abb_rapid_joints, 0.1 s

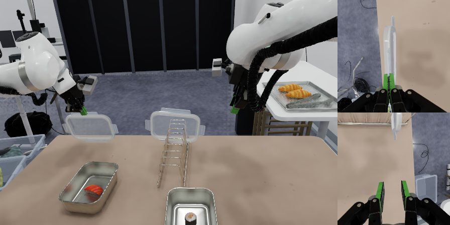R joints 28 3 -14 -113 12 135 -78, 629 -238 216, 29 21 -93, 96 -10 28, 35. L joints -13 11 10 -109 -16 145 104, 706 344 178, 41 -11 -91, -91 5 -41, 3. Camera -138 -65 557, 90 7 -42, 5 -100 -5
T_ROB_R: MoveAbsJ [28.2,3.2,-14.4,-113.0,12.3,135.4,-78.0], vmax, fine, tool0;
T_ROB_R: g_MoveTo 34.8;
T_ROB_L: MoveAbsJ [-13.2,11.2,9.7,-109.0,-16.1,144.6,103.7], vmax, fine, tool0;
T_ROB_L: g_MoveTo 3.4;

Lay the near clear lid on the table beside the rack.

T_ROB_R: g_MoveTo 35.2;
T_ROB_L: MoveAbsJ [-13.3,7.7,9.5,-116.0,-16.7,148.1,104.9], vmax, fine, tool0;
T_ROB_L: g_MoveTo 0.1;
